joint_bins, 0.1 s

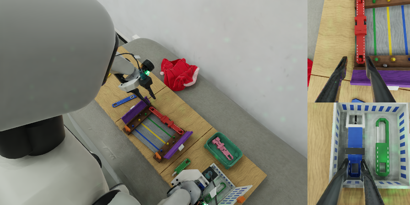R joints 15 -11 -1 -15 11 -10 46, 233 -220 53, 64 -11 -76, -16 -99 0, 18. L joints -82 31 -124 27 -55 -29 -14, 324 81 116, 13 -67 -73, -99 -2 -15, 27. Camera 22 -224 755, 40 38 -84, 69 -73 0

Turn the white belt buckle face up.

130 126 127 116 128 127 139 0 128 128 128 128 128 128 128 171
